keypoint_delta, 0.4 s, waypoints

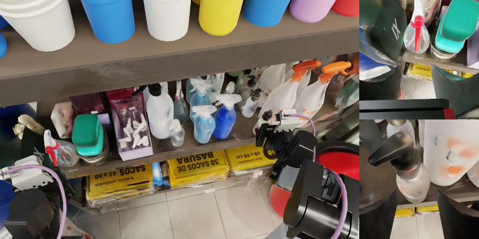R 318 759 393, -9 31 95, 100 0 10, 60. L -320 638 180, -38 36 85, 91 -1 41, 47. Camera 816, 2 87 49, 100 -2 0

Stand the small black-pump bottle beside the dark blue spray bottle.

R494505513499500501508501499 L500500500504500502496500498
